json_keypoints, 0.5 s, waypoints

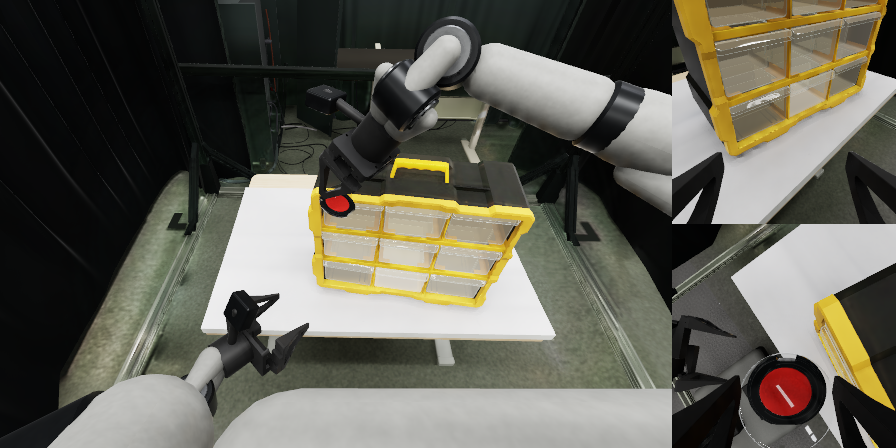R 467 56 378, 17 48 -86, 81 -57 -15, 58. L 356 140 179, 69 -70 -18, -71 -70 -1, 78. Camera 64 58 704, 70 0 -72, 0 -100 0
{"right": {"points": [446.6, -1.6, 481.3, 435.7, 78.1, 384.1, 498.7, 34.1, 372.1]}, "left": {"points": [272.6, 224.1, 200.0, 321.0, 105.8, 178.5, 390.5, 174.6, 179.1]}}

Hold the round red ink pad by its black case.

{"right": {"points": [500.7, 28.3, 500.4, 491.9, 92.8, 393.5, 547.6, 49.8, 386.4]}, "left": {"points": [273.4, 223.7, 200.9, 321.9, 105.1, 180.3, 392.0, 175.0, 180.5]}}
